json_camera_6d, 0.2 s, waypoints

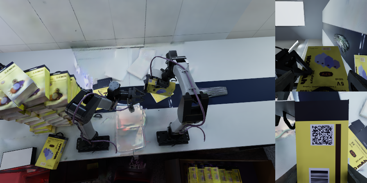R 120 -49 886, -42 37 83, 19 -86 47, 44. L 32 35 875, 100 8 3, -6 47 88, 67. Camera 968, -1 -46 -89
{"right": {"position": [0.120, -0.049, 0.886], "rotation": [-0.888, -0.353, -0.294, 0.185, -0.861, 0.474], "gripper": 0.044}, "left": {"position": [0.032, 0.035, 0.875], "rotation": [-0.051, 0.880, -0.472, -0.065, 0.468, 0.881], "gripper": 0.067}}

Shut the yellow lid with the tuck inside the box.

{"right": {"position": [0.120, -0.049, 0.886], "rotation": [-0.889, -0.353, -0.294, 0.185, -0.861, 0.474], "gripper": 0.033}, "left": {"position": [0.025, 0.033, 0.880], "rotation": [-0.092, 0.872, -0.480, -0.073, 0.475, 0.877], "gripper": 0.068}}
